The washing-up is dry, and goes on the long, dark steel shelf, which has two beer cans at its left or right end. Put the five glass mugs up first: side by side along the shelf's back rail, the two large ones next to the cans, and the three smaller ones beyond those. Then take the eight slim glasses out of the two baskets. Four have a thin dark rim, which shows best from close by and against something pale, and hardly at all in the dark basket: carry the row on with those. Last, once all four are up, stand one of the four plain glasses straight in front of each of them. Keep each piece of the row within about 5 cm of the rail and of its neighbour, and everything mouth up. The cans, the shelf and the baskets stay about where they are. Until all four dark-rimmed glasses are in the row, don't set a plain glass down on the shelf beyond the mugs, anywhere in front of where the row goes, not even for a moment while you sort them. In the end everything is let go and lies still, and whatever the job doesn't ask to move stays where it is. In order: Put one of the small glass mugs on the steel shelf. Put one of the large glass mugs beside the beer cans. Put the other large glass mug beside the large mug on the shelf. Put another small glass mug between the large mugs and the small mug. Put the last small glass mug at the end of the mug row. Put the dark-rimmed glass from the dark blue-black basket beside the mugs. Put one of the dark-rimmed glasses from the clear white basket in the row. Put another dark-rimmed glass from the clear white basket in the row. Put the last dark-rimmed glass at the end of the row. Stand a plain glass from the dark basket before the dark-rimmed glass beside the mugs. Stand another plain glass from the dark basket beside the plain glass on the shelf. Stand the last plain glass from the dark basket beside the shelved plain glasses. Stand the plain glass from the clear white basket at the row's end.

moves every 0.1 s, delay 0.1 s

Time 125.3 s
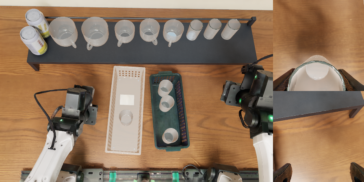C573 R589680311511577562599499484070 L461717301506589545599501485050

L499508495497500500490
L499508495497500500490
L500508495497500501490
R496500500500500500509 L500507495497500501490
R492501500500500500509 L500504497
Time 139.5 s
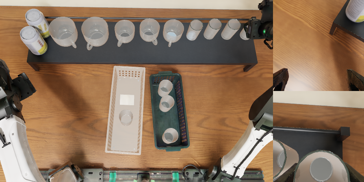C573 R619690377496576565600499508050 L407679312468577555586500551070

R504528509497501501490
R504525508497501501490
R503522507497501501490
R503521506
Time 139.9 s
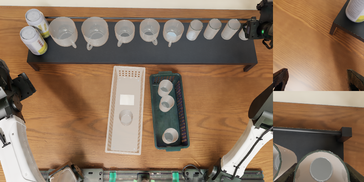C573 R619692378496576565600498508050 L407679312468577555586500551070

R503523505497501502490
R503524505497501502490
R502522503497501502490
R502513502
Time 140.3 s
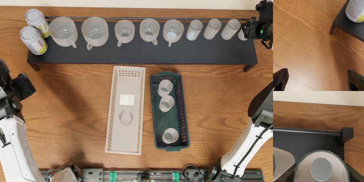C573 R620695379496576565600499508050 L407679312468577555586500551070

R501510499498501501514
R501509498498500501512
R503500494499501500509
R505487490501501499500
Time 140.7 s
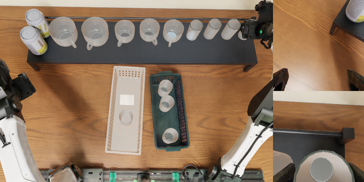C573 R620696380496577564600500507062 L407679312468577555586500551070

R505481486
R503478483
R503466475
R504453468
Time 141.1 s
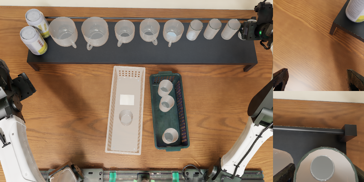C573 R620697378495577563600500507062 L407679312468577555586500551070

R500453464503501499500
R494459464503500498500
R475478458
R462492452499499500500
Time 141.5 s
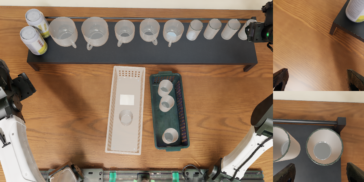C573 R619687370497577564600500505062 L407679312468577555586500551070

R448504447496499500510
R439507447495500500510
R437510447495501499505
R440512447494502499500
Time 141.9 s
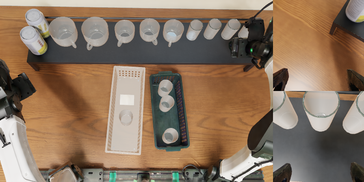C573 R601691355494580559600501509071 L407679312468577555586500551070

R443513446494504499500
R445513445494505498500
R446512443494505498500
R448511443495506498500
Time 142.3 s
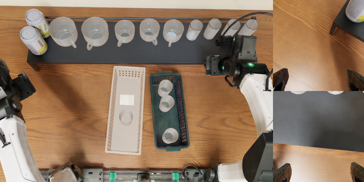C573 R577697339493585552599501512071 L407679312468577555586500551070

R450512442495507499500
R451514440494508499500
R453515441494508499500
R454515442495509498500
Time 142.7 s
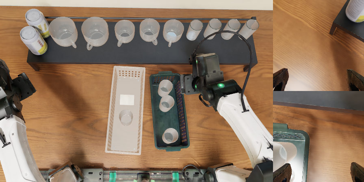C573 R555701322493589546599501514071 L407679312468577554586500551070

R463513450497509498500
R472511457499510499500
R487507470500510499500
R496505478501509499500
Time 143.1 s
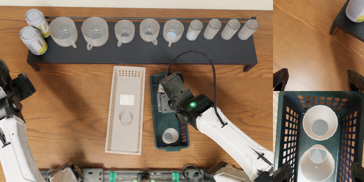C573 R537705307494591542599501513071 L407679312468577554586500551070

R505503487501508499500
R510503490501506498500
R512502493501504498500
R512502493500502497500
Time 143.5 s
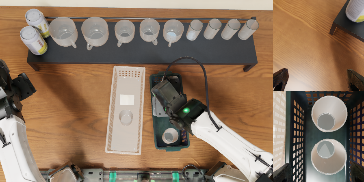C573 R534706304496590543600502507071 L407679312468577554586500551070

R511502493
R510502493
R508500495
R505499497
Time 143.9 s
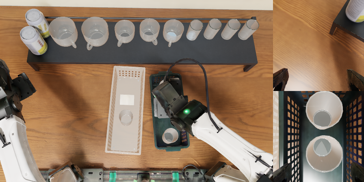C573 R536706303498591542600500506071 L407679312468577554586500551070

R503499498
R501500498
R500501499
hold
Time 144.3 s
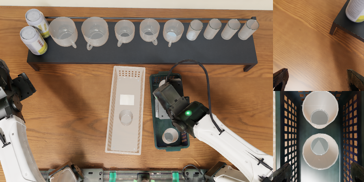C573 R537706303499590543600499505071 L407679312468577554586500551070

hold
R501506502
R501511504
R502519508499501500500
R504526511
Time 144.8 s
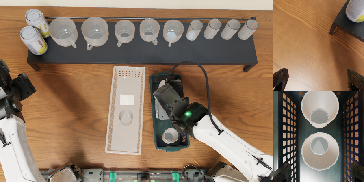C573 R537708303498590543600499505071 L407679312468577554586500551070

R504530510497501498500
R504528507497500498500
R501522507
R502519507
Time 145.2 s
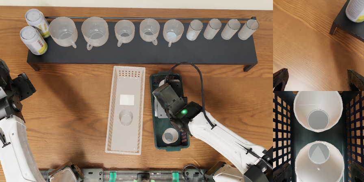C573 R537715305499590543600499504071 L407679312468577554586500551070

R502518506498499499490
R502517505497499499490
R501513503497499499473
R500509503498498500478
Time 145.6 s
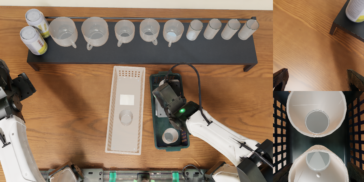C573 R538718307500590543600498503058 L407679312468577554586500551070

R498504502499498500487
R496502501500497501487
R494498504500497501487
R494495507
R493483510
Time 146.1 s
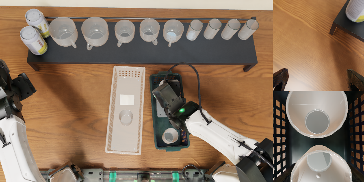C573 R538719307500590543600498504053 L407679312468577554586500551070

R491471512
R490450515502498503490
R491433517504499505490
R498422519506498506490
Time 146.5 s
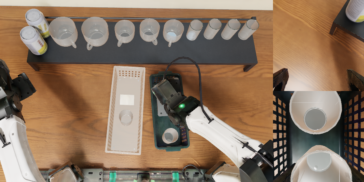C573 R538712306503593538600494505053 L407679312468577554586500551070

R505417522507498506490
R517430522506498505490
R524444523505497505490
R536463526504496504490
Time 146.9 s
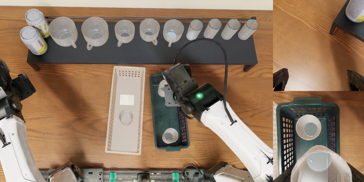C573 R543691310502592540600497503053 L407679312468577554586500551070

R543473530504494503490
R542480540504493502490
R536481550504491502490
R520487565503490502490
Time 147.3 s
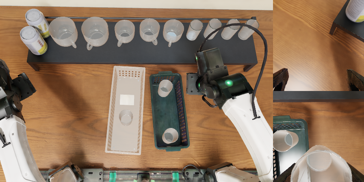C573 R560685318502591541600498500053 L407679312468577554586500551070

R509495574502490502490
R499504576503491503490
R496508576504493503490
R496512563504495502490
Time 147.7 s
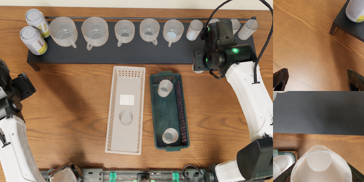C573 R565687339500592540600498505053 L407679312468577554586500551070

R497514553504496502490
R499510537504497502490
R500505529504497503490
R500498520504498503490
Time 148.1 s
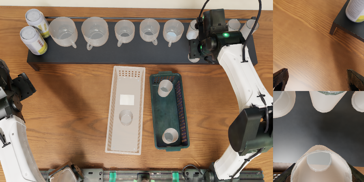C573 R565694352499592539600497507053 L407679312468577554586500551070

R500494518504498503490
R500492516504498502490
R500493515504498502490
R500495514504498502490
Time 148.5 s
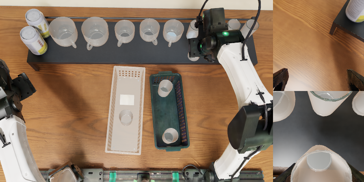C573 R565694353499592540600498508053 L407679312468577554586500551070

R500495513503498502490
R500496510503499502490
R500497507
R499499503
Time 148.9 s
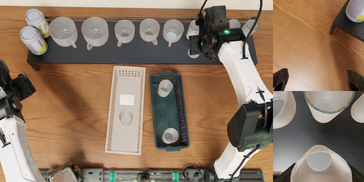C573 R565693356497591542600499509053 L407679312468577554586500551070

hold
hold
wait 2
R501503503
R501507506
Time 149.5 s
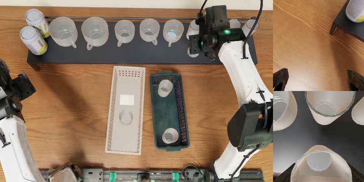C573 R565693357496590543600500509053 L407679312468577554586500551070

R501511508
R502513509
R502511508
R501508507
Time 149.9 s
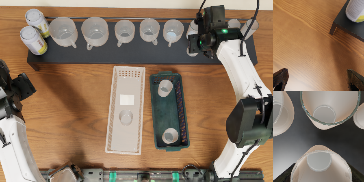C573 R565697359497590543600500509053 L407679312468577554586500551070

R501505502499500500521
R501504500499500500521
R501495499500500500514
R501486498503500500500
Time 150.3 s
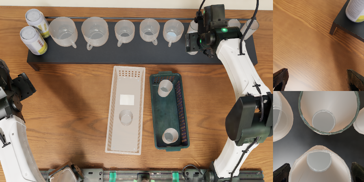C573 R565697361496590544600500509073 L407679312468577554586500551070

R501483495
R502481490
R502469484
R503456478
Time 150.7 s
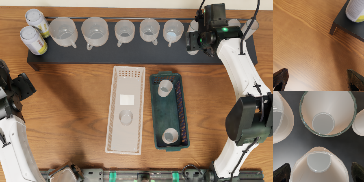C573 R565696361496590544600500509073 L407679312468577554586500551070

R499454476503500500500
R495460476505500500500
R484482466503500501500
R475504454
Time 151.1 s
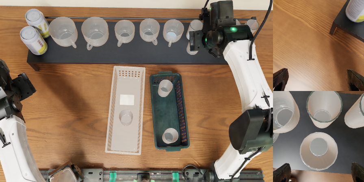C573 R565685356496588547600500509073 L407679312468577554586500551070

R462528441497502500500
R457540436497504500500
R459545434496506499500
R463545434497508499500
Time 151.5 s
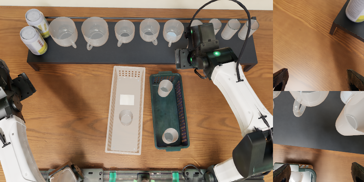C573 R551692340493588547599501513073 L407679312468577554586500551070

R471537443498509498500
R478531450499509498500
R489520465500509498500
R497513473500508498500
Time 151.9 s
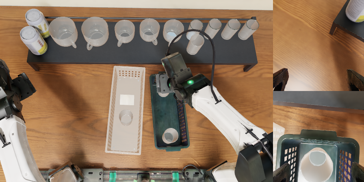C573 R537704324494589545599501512073 L407679312468577554586500551070

R504506483501507498500
R506503487501505499500
R508502490501504498500
R507503490501503498500
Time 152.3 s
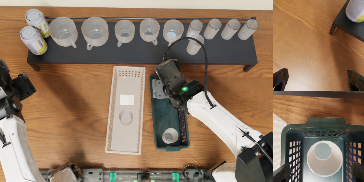C573 R535706321496589545600501508073 L407679312468577554586500551070

R507503490500502498500
R507503489
R506502492
R504502494
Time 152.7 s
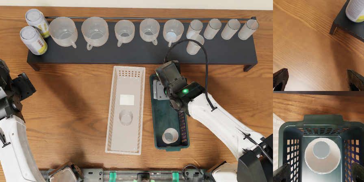C573 R536706320497589546600501506073 L407679312468577554586500551070

R503502496
R501502498
hold
hold
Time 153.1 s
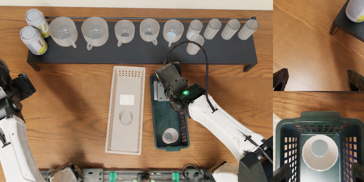C573 R537706319498589546600500505073 L407679312468577554586500551070

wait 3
R501506501
R501512503
R502522507499501499500
R503529511498501499500
R504534510497501498500
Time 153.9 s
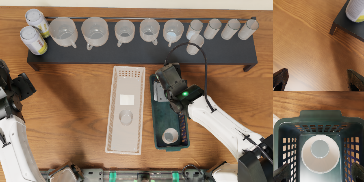C573 R536709319497588547600500505073 L407679312468577554586500551070

R506533508496501498500
R505526508497500498500
R503522508
R503520507498499499488
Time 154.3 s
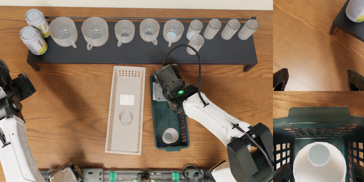C573 R537716322499589545600499504073 L407679312468577554586500551070

R503519506498499499488
R503515504498500499473
R502512503498499499478
R500506502500499500487
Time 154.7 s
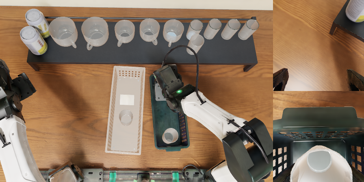C573 R537719323499589545600499504053 L407679312468577554586500551070

R497501502501498501487
R496498505500498501487
R496494508
R495480511
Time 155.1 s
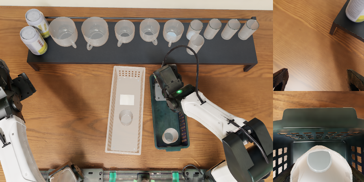C573 R537719323499589546600499504053 L407679312468577554586500551070

R493466514
R490442517504497503490
R490424518506495504490
R494417518507491505490
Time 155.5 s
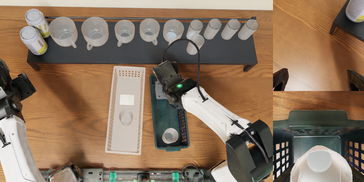C573 R537711321502592540600495505053 L407679312468577554586500551070

R497418519508487506490
R511439521507485505490
R522457521505484504490
R540475524504480502490
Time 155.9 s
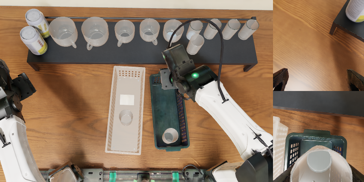C573 R540691325496590543599498514053 L407679312468577554586500551070

R551483526504475502490
R560486529505471502490
R561487529505467503490
R556488533506465503490
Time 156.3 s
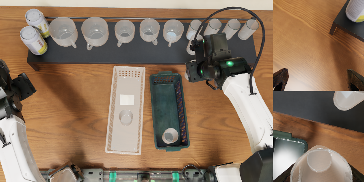C573 R562690331490591540596499527053 L407679312468577554586500551070

R552493538506464503490
R535497546506468503490
R522497553507472503490
R507500556508479503490
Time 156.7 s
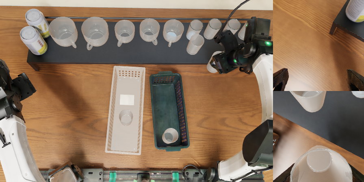C573 R582690341479592534587501550053 L407679312468577554586500551070

R499503554507484503490
R497506540505490503490
R497506529504494503490
R498502518504496503490
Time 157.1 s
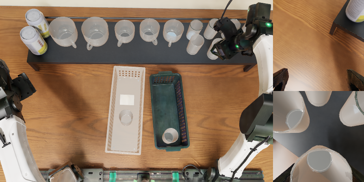C573 R583693354474591533579500561053 L407679312468577554586500551070

R498497514504497504490
R497496512504497504490
R497496512504497504490
R498497512504497503490
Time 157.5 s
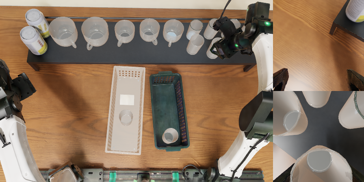C573 R583694355474591533579500562053 L407679312468577554586500551070

R498497512504497503490
R498498509503498503490
R499498506502499502490
R499498504
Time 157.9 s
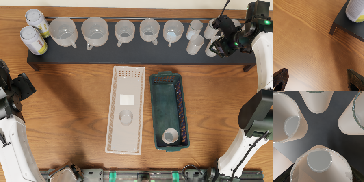C573 R582693357471589534577501563053 L407679312468577554586500551070

R500499502
hold
hold
hold
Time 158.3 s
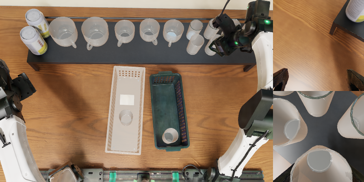C573 R582693358470589535577501564053 L407679312468577554586500551070

hold
R501504502
R502508505
R502512507
R502514508
R502510507
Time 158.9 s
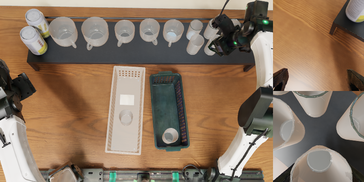C573 R582696359470589535577501564053 L407679312468577554586500551070

R502507507
R502504504500500499521
R502503502500500499521
R501493500502500499514
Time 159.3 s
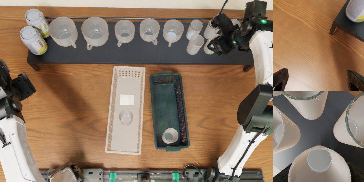C573 R582697361470588536577500564066 L407679312468577554586500551070

R502482500504500499500
R503478497503500499500
R504474495503500499500
R508465488
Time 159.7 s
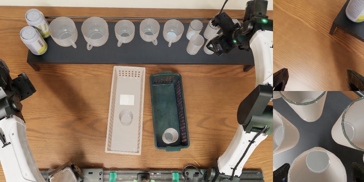C573 R583695362470588537577499564073 L407679312468577554586500551070

R512456483
R510455480504501498500
R505459477506501498500
R493473465504502499500
